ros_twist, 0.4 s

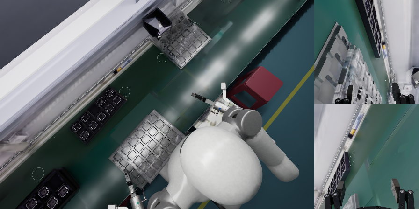R 213 -323 118, 95 20 -24, -12 -47 -87, 71. L 194 307 101, 90 -36 -26, 20 -21 96, 59. Camera 169 75 1142, 17 -18 -97, -72 -69 0

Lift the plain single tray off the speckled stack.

right_twist: {linear: {x: -0.133, y: 0.050, z: -0.013}, angular: {x: 0.37, y: 0.07, z: -0.10}}
right_gripper: {position: 0.071}
left_twist: {linear: {x: -0.112, y: 0.021, z: -0.013}, angular: {x: -0.18, y: 0.06, z: 0.05}}
left_gripper: {position: 0.059}
